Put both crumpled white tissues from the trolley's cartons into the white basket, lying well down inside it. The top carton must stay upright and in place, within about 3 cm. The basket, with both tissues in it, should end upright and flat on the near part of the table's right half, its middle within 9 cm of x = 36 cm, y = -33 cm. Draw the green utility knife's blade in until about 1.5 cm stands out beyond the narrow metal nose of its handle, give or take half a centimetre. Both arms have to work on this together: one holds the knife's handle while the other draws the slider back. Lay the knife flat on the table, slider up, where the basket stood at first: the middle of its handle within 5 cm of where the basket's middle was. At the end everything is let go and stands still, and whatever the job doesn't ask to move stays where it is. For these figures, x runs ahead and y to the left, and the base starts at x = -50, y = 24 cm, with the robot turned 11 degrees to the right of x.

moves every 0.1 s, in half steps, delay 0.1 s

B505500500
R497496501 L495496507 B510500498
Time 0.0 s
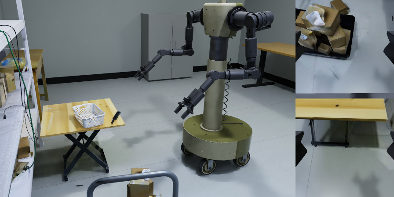C520 R474658812429565473464499593078e601605863 L549663618433569473465502594079e675605660 E500552

L495496507 B515500497
L497498503 B518500497
B519501497
B519501497
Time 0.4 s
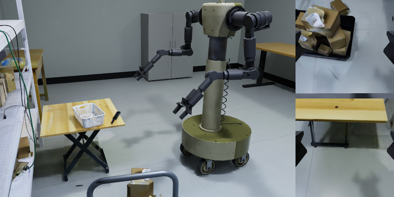C520 R472658812429565473464499593078e599605862 L546663617433569474466502594079e672605659 E500552

B519501496
B519501496
B520501496
B520501496
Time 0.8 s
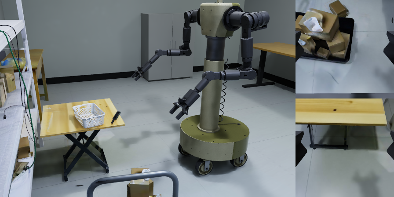C520 R467658811429565474465499594078e594605861 L539663616432569474466502594079e666605657 E500552

B520501496
B520502497
B519502497
B519502496
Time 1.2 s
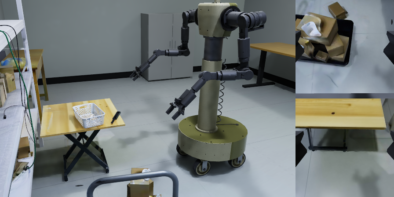C520 R463658811429565474465499594078e590605859 L534663615432569475467502594079e661605655 E500552

B519501496
B519501496
B520501496
B520501496
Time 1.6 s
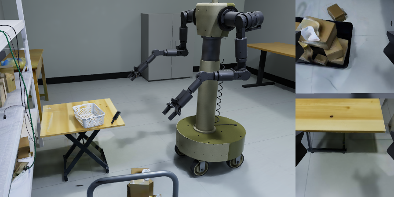C520 R459658810428565475466499594078e587605858 L528663614432569475468502595079e656605653 E500552

B520501496
B520501496
B519502497
B519502497
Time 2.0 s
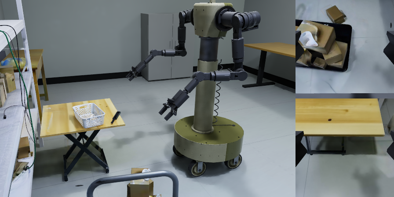C520 R454658810428565475467499594078e583605856 L522663613432569476468502595079e650605651 E500552

B519502496
B519501496
B519501496
B519501496
